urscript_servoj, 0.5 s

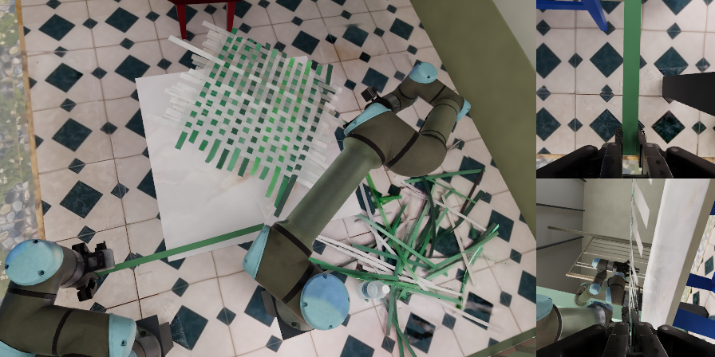R joints 34 -10 30 -14 -73 79, 464 -543 44, -28 95 11, 14 15 -98, 3. L joints 64 -127 158 -121 -90 -116, 219 271 49, 0 -1 -100, -100 0 0, 17. Camera 74 -2 989, 28 -23 -93, -29 -95 15
servoj([0.5879, -0.1717, 0.5319, -0.2473, -1.2744, 1.3779]) # right
rq_move(245) # right
servoj([1.1107, -2.2252, 2.7577, -2.1174, -1.5716, -2.0190]) # left
rq_move(207) # left

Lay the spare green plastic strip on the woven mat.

servoj([0.6107, -0.1762, 0.5719, -0.3676, -1.3623, 1.5608]) # right
rq_move(255) # right
rq_move(255) # left
